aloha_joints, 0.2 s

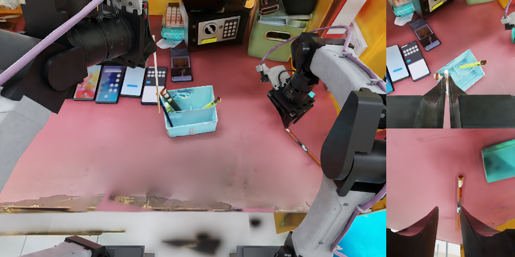R joints -5 118 95 -66 -2 -38, 368 -283 68, 2 2 -100, 54 -84 -1, 27. L joints -18 81 91 -37 10 2, 380 79 343, 78 -43 -45, -46 -88 5, 3. Camera 31 -1 667, 46 0 -89, 0 -100 0
[-0.310, 1.409, 1.590, -0.652, 0.175, 0.036, 0.03, -0.096, 2.064, 1.662, -1.148, -0.028, -0.665, 0.31]

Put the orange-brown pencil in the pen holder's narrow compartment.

[-0.329, 1.411, 1.565, -0.617, 0.140, -0.013, 0.00, -0.112, 2.097, 1.708, -1.176, -0.001, -0.692, 0.32]
